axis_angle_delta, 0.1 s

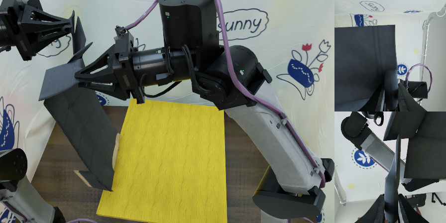R 175 127 551, -12 98 -14, 3 -14 -99, 12. L 313 206 558, 31 -95 -8, 5 -7 100, 11. Camera -82 -17 807, 60 2 -80, 4 -100 0

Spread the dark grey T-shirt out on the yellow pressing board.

right position: 0.1 0.0 -0.2; rotation: -0.79 0.39 -0.46 0.7; gripper: 0.0
left position: 0.1 0.0 0.0; rotation: 0.60 -0.39 0.69 0.7; gripper: 0.0
